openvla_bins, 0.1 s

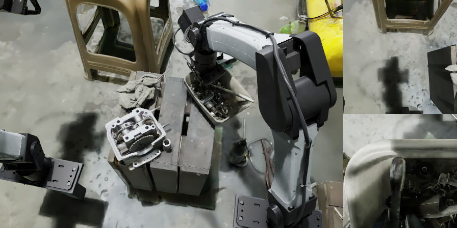R 97 -113 810, 8 26 96, 54 80 -26, 16. L -338 -233 579, 11 1 99, 98 17 -11, 98. Camera 720, -1 -45 -89

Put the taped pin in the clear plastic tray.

128 126 121 128 128 128 40 128 128 128 128 128 128 255
